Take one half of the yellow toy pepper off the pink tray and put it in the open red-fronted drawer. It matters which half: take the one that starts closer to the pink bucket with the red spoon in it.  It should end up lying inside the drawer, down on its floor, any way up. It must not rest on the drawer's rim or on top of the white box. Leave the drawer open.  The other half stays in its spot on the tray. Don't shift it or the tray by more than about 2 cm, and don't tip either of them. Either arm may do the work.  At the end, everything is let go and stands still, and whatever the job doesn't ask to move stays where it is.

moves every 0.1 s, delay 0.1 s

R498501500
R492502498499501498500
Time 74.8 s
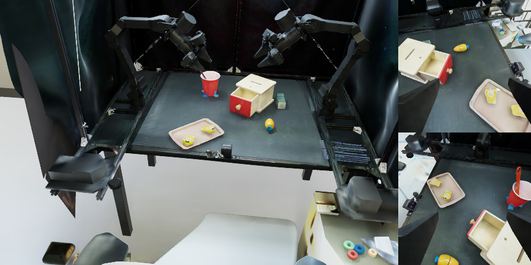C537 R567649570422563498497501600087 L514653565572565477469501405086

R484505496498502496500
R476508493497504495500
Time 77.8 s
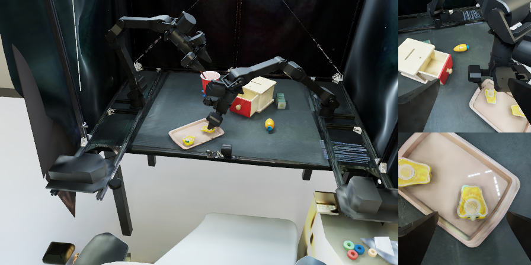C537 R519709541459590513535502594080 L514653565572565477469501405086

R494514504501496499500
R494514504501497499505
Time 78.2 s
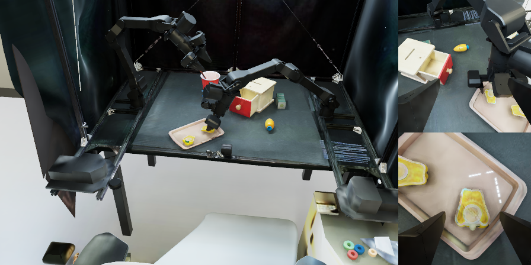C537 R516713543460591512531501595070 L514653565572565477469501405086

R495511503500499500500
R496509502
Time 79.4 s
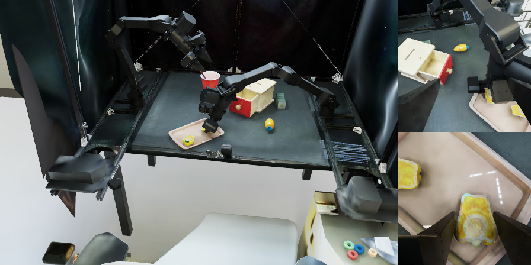C537 R514719543460591511530502596044 L514653565572565477469501405086

R500494500500500502490
R500489501500500503490
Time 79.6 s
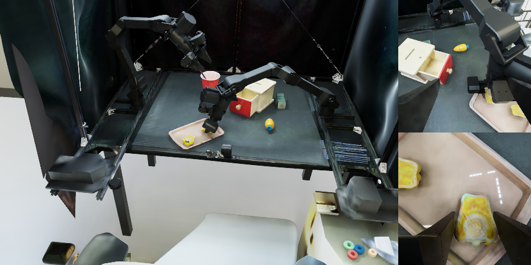C537 R514719544460591511530502596044 L514653565572565477469501405086

R500488501500500503490
R500486501499500505490
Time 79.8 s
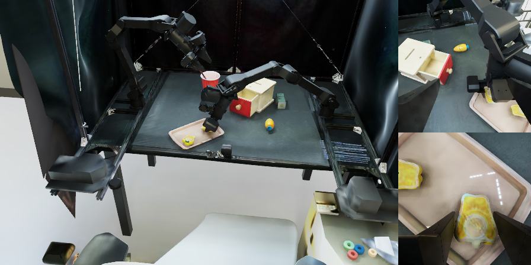C537 R514717544458590511530502595044 L514653565572565477469501405086

R502485502499500506490
R501487503499500506490
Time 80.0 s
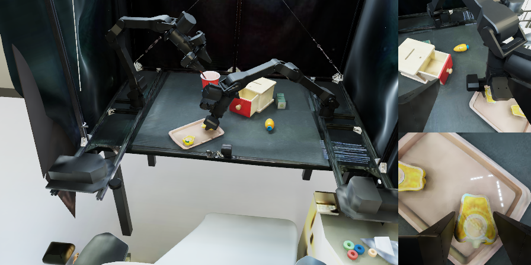C537 R514714544455589510530504595044 L514653565572565477469501405086

R503488504499500507490
R505487505498500508490
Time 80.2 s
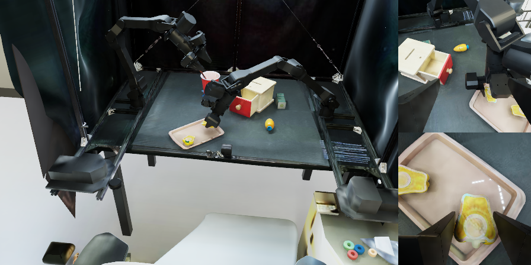C537 R514712544452587510529505595044 L514653565572565477469501405086

R505489504499500507490
R502494502499500503490
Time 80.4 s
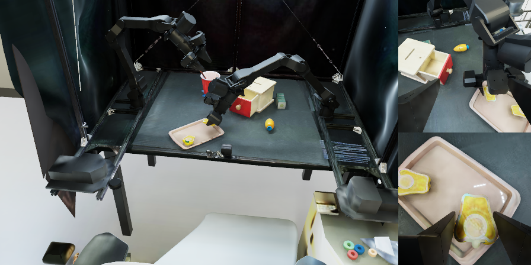C537 R516709545447584509529509595044 L514653565572565477469501405086

R501498501
hold
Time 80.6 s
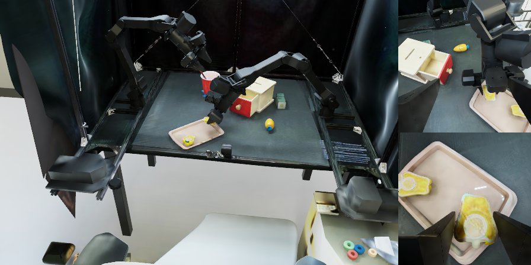C537 R516709546445583508529509595044 L514653565572565477469501405086

hold
hold
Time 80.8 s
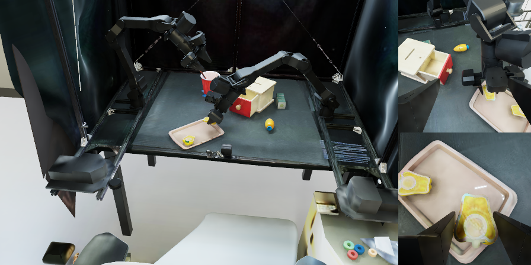C537 R516708546446584508529509595043 L514653565572565477469501405086

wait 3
R500499502501500500490
R502499505502498499490
R504497509504495498490
R507496514507493495490
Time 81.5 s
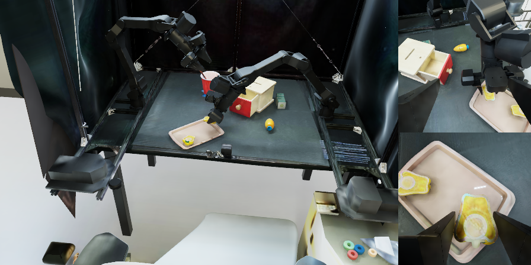C537 R517708547446584509527508596043 L514653565572565477469501405086

R510495518508491493490
R512493520509488492490
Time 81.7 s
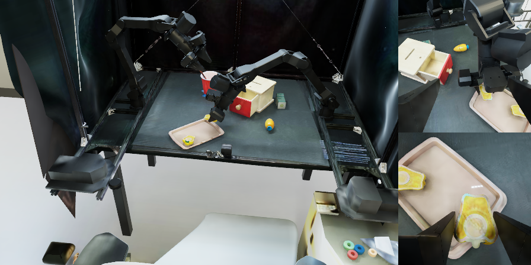C537 R518707550449585510522502598043 L514653565572565477469501405086

R514492524509486492490
R517491526510485491490
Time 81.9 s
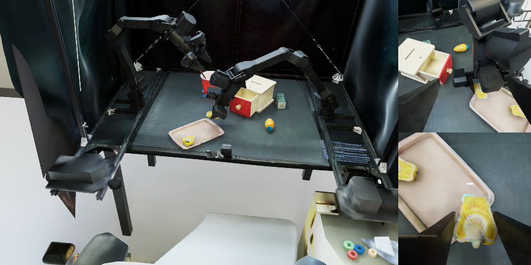C537 R520705554453588511513495599043 L514653565572565477469501405086

R521491527510484489490
R523489528510482488490
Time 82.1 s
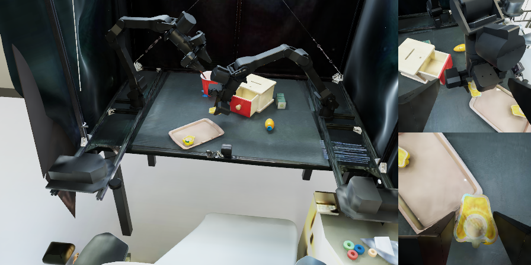C537 R524703559458590511502489599043 L514653565572565477469501405086

R524488528510481488490
R526487528509480487490
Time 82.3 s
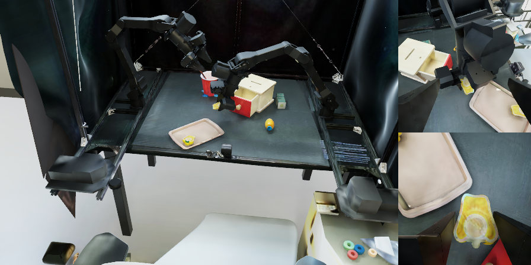C537 R528701565464593512488483598043 L514653565572565477469501405086

R527486527507480487490
R529486525506480487490
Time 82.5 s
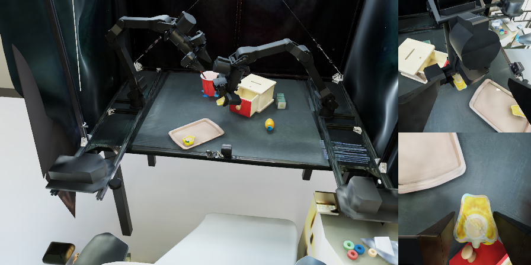C537 R533698570471595513473479594043 L514653565572565477469501405086

R530486524505480488490
R530486522504480488490
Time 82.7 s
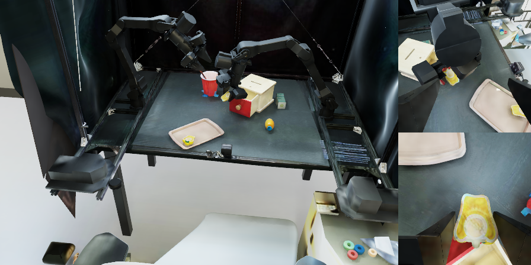C537 R539695575478597512459480589043 L514653565572565477469501405086

R529486520502481489490
R528486517501483490490
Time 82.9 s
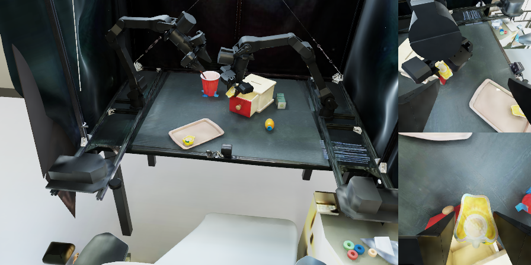C537 R545692580484598511445482582043 L514653565572565477469501405086

R525487514501484491490
R523489512500485492490
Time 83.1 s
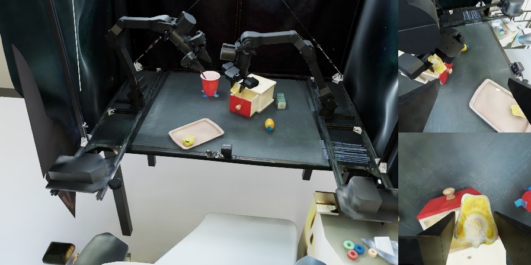C537 R550689583490599510435486575043 L514653565572565477469501405086

R520490510500487493490
R517492508499490494490
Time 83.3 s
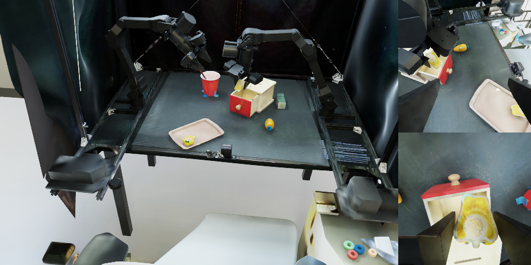C537 R554687585494599508427490568043 L514653565572565477469501405086

R513494505499493496490
R507497503500496498490
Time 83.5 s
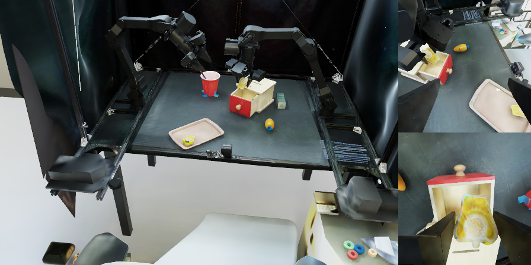C537 R557685587498600507423493563043 L514653565572565477469501405086

R503498501
hold
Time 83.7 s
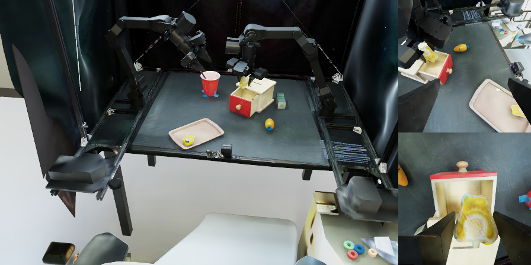C537 R558684587498600507422494562043 L514653565572565477469501405086

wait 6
R500507501500500498490
R500512500500500497490
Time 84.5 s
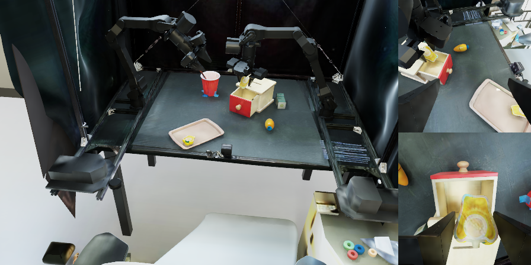C537 R558684587499600507421495562043 L514653565572565477469501405086

R501515500499501497490
R500513499
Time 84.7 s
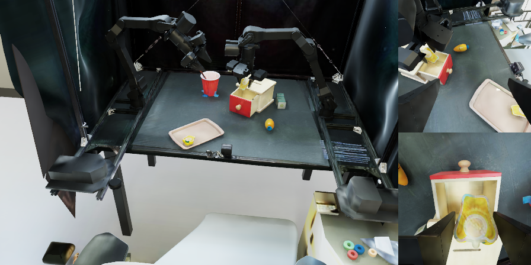C537 R558687587501600507421496562043 L514653565572565477469501405086

R500513501
R500515501500500499490
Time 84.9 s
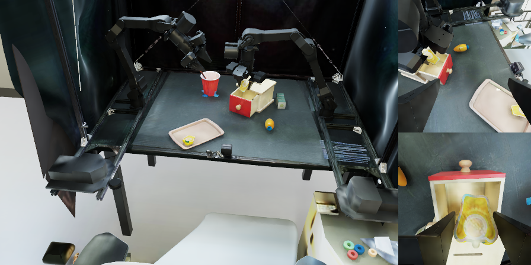C537 R558690587502600507421497562043 L514653565572565477469501405086

R500516500
R500512500
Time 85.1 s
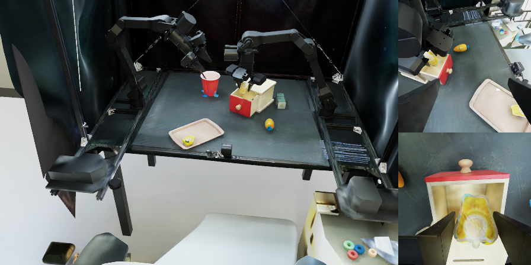C537 R559692587502600507422498562043 L514653565572565477469501405086

R500513500
R500514501
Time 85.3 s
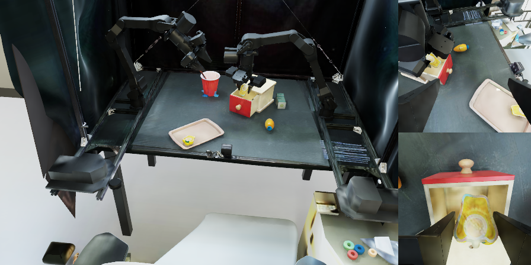C537 R559695587503600506422498562043 L514653565572565477469501405086

R500514501
R500512500
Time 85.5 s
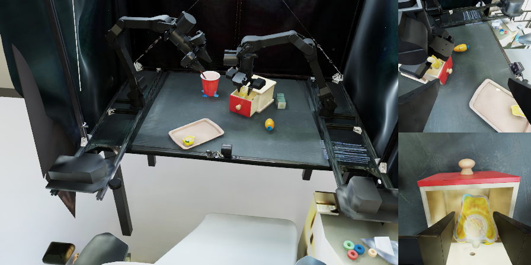C537 R559698587503600506422498562043 L514653565572565477469501405086

R499512501
R499513501
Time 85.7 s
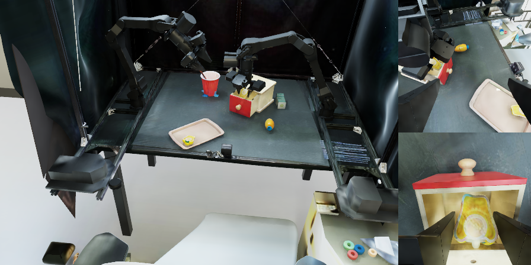C537 R559700587502600506422498562043 L514653565572565477469501405086

R500515501501500500490
R500512500
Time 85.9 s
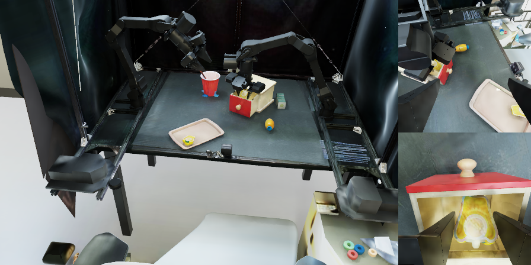C537 R558703587502600507422498562043 L514653565572565477469501405086

R500513501
R500514501
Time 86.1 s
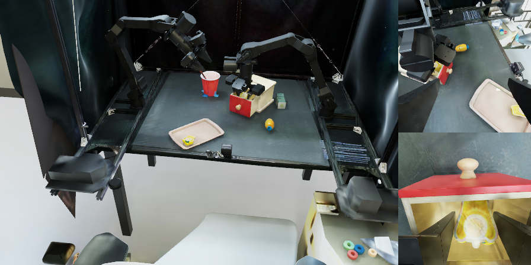C537 R559705587502600507421497562043 L514653565572565477469501405086

R500516501
R499513500
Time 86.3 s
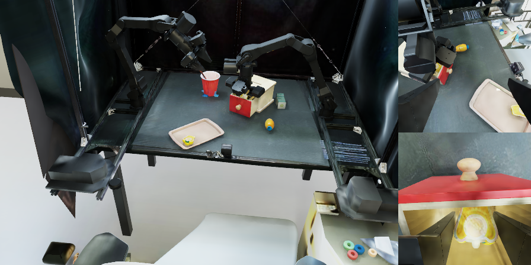C537 R559708587502600507421497562043 L514653565572565477469501405086

R500510500
R501509501
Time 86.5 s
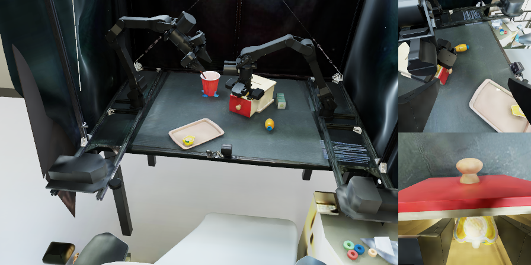C537 R559711587502600507421497562043 L514653565572565477469501405086

R500508501
R500506501
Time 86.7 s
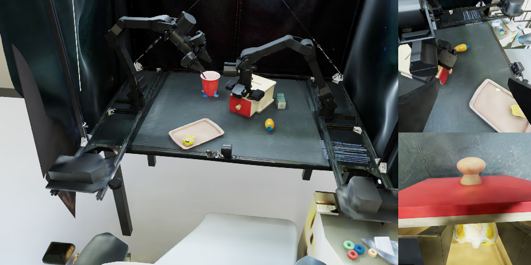C537 R559712587502600507421497562043 L514653565572565477469501405086

R500504500
R500502501
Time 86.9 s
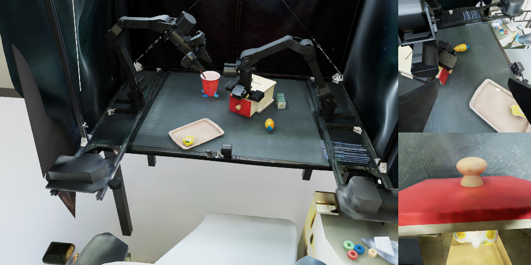C537 R559713587502600507421497562043 L514653565572565477469501405086

R501502500501499499514
R501501500501499499513
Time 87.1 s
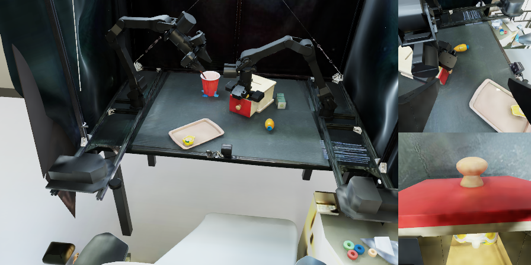C537 R559713587502600507421497562043 L514653565572565477469501405086

R500500500500500500512
hold
